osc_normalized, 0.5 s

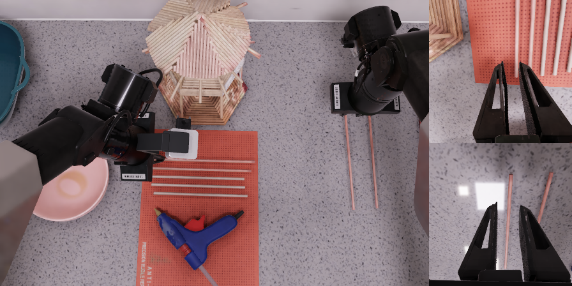R 458 -240 53, 8 2 -100, 0 -100 -2, 19. L 385 86 50, 15 -36 -92, -98 3 -17, 16. Camera 149 7 857, 30 -2 -95, 0 -100 2

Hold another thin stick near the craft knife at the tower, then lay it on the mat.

[0.001, -0.013, -0.126, 0.000, 0.000, 0.000, 0.58, -0.006, 0.004, 0.066, -0.022, -0.143, 0.002, 0.48]
